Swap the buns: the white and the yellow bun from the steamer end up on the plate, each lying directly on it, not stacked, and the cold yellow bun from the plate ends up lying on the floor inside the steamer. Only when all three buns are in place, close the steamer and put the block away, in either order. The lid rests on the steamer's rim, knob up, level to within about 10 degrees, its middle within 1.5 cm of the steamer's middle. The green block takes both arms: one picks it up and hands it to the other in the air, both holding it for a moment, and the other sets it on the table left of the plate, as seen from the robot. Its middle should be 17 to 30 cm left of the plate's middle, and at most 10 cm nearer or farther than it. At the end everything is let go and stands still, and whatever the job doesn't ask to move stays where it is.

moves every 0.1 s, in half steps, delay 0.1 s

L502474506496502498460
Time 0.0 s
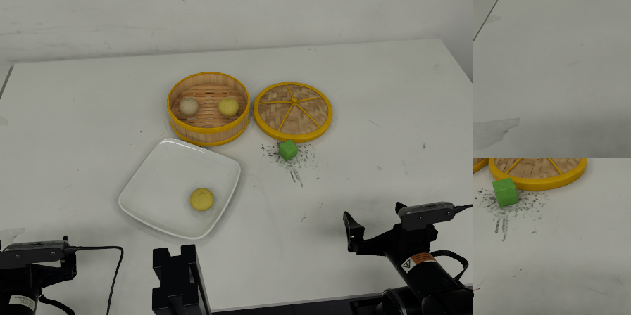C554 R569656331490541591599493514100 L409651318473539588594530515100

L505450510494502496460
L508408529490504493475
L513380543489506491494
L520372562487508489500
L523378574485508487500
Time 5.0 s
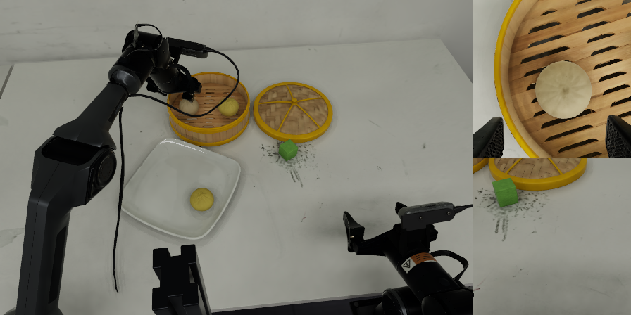C554 R569656331490541591599493514100 L468655415512590541595502468061

L519502513504504496500
L519502513504504496500
L521502512504502496500
L517498509
L518494505504502496500
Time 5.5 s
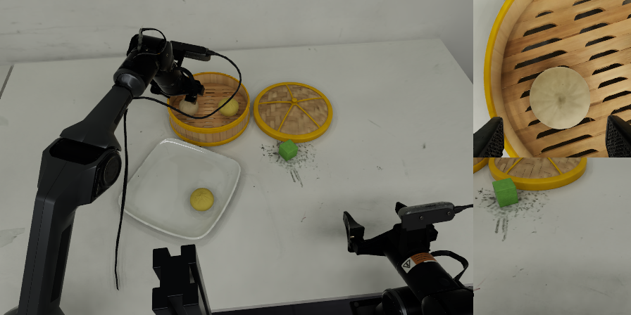C554 R569656331490541591599493514100 L469658416513591540594501467061

L514490505504502496500
L512488505504502496500
L512488505504502496500
L512488505504502496500
L512488505
L510490505
L506494504
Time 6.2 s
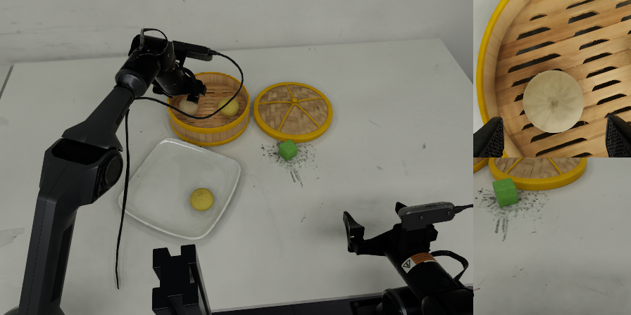C554 R569656331490541591599493514100 L470658417514590541594501467061

hold
hold
hold
hold
hold
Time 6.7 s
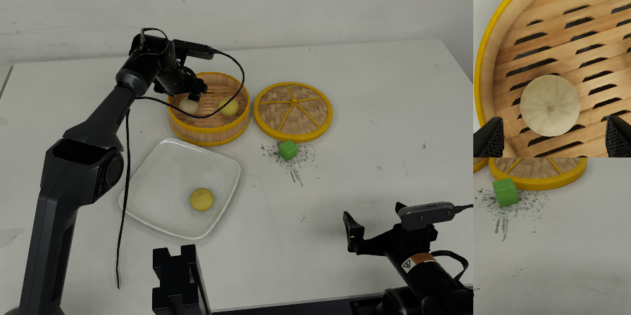C554 R569656331490541591599493514100 L471657417515590542594500467061

hold
L501518510506500498500
L503534518508500499500
L504542522510500497500
L501528514506500498500
L499528512
L499528510500500500500
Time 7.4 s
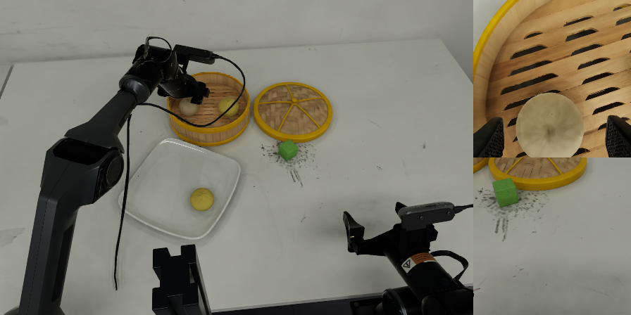C554 R569656331490541591599493514100 L472663421516587547594500466061

L499528510
L499522512
L497514512504498500500
L497512510
L497514510
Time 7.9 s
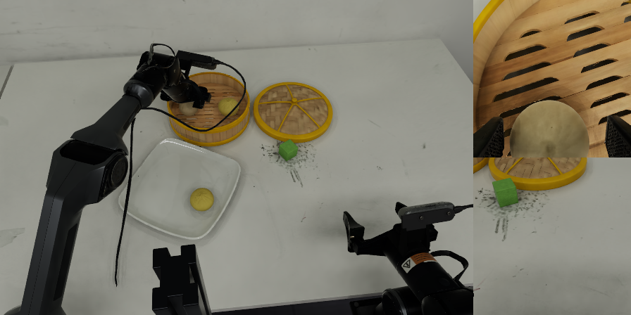C554 R569656331490541591599493514100 L473667422517587547594500466061

L495518508
L494518504
L494508502
L494500502
L494498502
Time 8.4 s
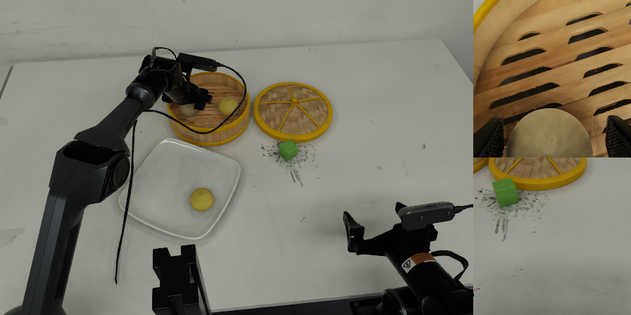C554 R569656331490541591599493514100 L473670423517586548594501466061

L494498502
L494498502
L494498502
L496498502
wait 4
L500500498500500500460
L500500498500500500460
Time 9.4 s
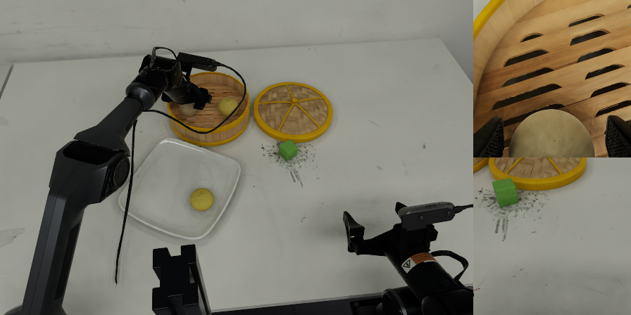C554 R569656331490541591599493514100 L473669423516586548594501467054

L500502498500500500460
L500500498500500498461
L500500500500500498461
L500498500500502500461
hold
